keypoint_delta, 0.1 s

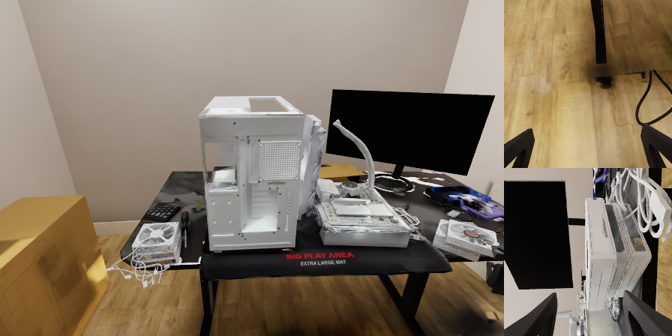R 676 496 553, 30 4 95, -1 100 -4, 53. L -249 882 450, -10 61 79, 99 16 0, 89. Base. Camera 572, 0 38 93, 100 0 0

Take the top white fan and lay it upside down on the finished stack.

R503509500502493499502502501 L500500500500500500500500500 B500500500
